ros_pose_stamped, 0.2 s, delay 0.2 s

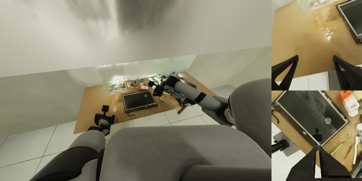R 506 -132 140, 18 30 -94, 86 -51 0, 8. L 344 279 79, 72 14 -68, -1 -98 -21, 89. Base. Camera 64 61 672, 69 -3 -73, -3 -100 2
right_pose: {position: {x: 0.5063, y: -0.1320, z: 0.1404}, orientation: {x: -0.856, y: -0.486, z: -0.154, w: 0.087}}
right_gripper: {position: 0.0076}
left_pose: {position: {x: 0.3436, y: 0.2795, z: 0.0790}, orientation: {x: -0.915, y: 0.047, z: -0.388, w: 0.097}}
left_gripper: {position: 0.0888}
base: {forward: 0.0000, left: 0.0000, turn_left: 0.000}

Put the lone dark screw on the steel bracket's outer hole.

right_pose: {position: {x: 0.5063, y: -0.1320, z: 0.1403}, orientation: {x: -0.856, y: -0.486, z: -0.153, w: 0.087}}
right_gripper: {position: 0.0080}
left_pose: {position: {x: 0.3435, y: 0.2795, z: 0.0789}, orientation: {x: -0.915, y: 0.047, z: -0.388, w: 0.096}}
base: {forward: 0.0175, left: 0.0104, turn_left: 0.004}
